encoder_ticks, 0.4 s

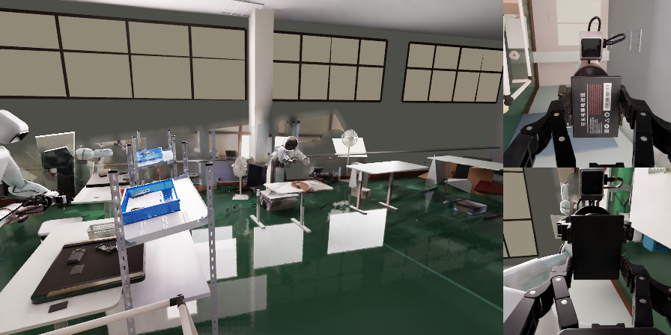R joints 65 -19 -73 78 -13 -80 58, 219 -62 454, -2 99 -16, 1 -16 -99, 52. L joints -23 49 23 -81 33 72 -65, 247 -44 451, 21 -97 16, 0 16 99, 52. Camera 898 -1632 938, 32 92 -21, 95 -33 0
2787,1836,1218,2938,1904,1137,2703,52,1782,2609,2307,1126,2420,2870,1305,52

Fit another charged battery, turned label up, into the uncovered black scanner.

2770,1866,1219,2929,1925,1121,2683,68,1783,2609,2307,1127,2424,2871,1305,38
